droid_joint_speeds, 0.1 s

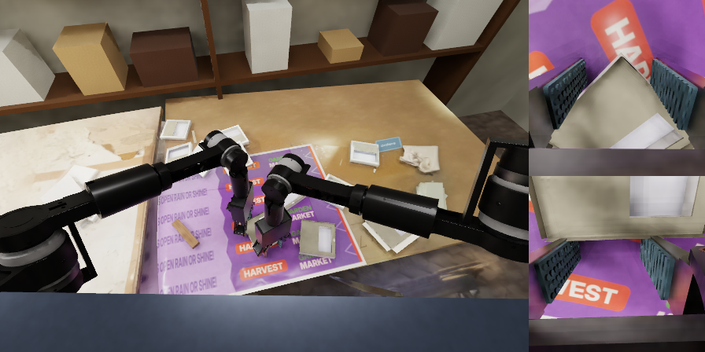R joints -32 102 -43 62 72 28, 408 -21 13, 0 -1 -100, 52 -86 1, 53. L joints 26 101 -32 108 -71 59, 487 69 19, 0 0 -100, 97 -24 0, 55. Torso joints 351. Base. Camera 113 -1 817, 59 1 -81, 1 -100 0

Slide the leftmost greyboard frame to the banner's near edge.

[0.00, 0.00, 0.00, 0.00, 0.00, 0.00, 0.36, -0.01, 0.00, 0.00, 0.01, 0.02, 0.00, 0.42, 0.000, 0.000, 0.000, 0.00]
